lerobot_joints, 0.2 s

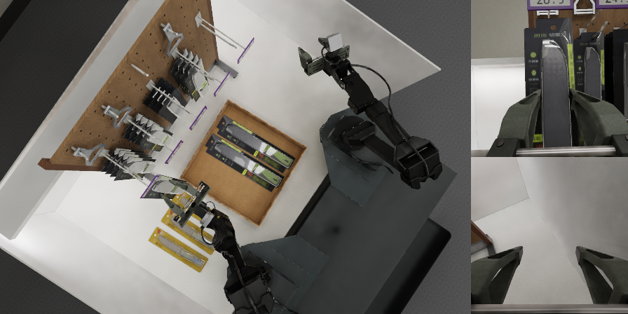R joints -29 -37 60 3 10 3, 288 -433 272, 75 -35 -56, -48 -87 -9, 68. L joints -26 2 59 -22 -86 12, 389 202 349, 93 -2 38, -2 -100 -1, 38. Camera 251 54 1436, 3 -4 -100, -82 -57 0
{"right_j1.pos": -29.4, "right_j2.pos": -37.3, "right_j3.pos": 60.2, "right_j4.pos": 2.5, "right_j5.pos": 9.7, "right_j6.pos": 2.8, "right_grip.pos": 100, "left_j1.pos": -25.5, "left_j2.pos": 2.3, "left_j3.pos": 58.9, "left_j4.pos": -22.2, "left_j5.pos": -86.1, "left_j6.pos": 12.1, "left_grip.pos": 56}

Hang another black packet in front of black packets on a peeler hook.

{"right_j1.pos": -29.4, "right_j2.pos": -37.3, "right_j3.pos": 60.2, "right_j4.pos": 2.5, "right_j5.pos": 9.7, "right_j6.pos": 2.8, "right_grip.pos": 100, "left_j1.pos": -23.4, "left_j2.pos": 2.0, "left_j3.pos": 56.2, "left_j4.pos": -20.2, "left_j5.pos": -85.3, "left_j6.pos": 12.5, "left_grip.pos": 0}
